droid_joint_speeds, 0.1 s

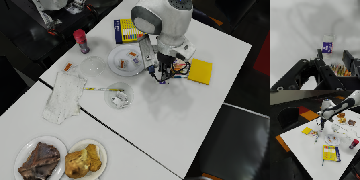R joints -10 50 15 -86 -19 135 -38, 713 20 62, 1 -3 -100, -76 65 -3, 42. Camera 900 -372 716, -30 35 -89, 75 66 0

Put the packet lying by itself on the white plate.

[0.01, 0.00, 0.00, 0.02, -0.01, -0.03, 0.00, 0.52]
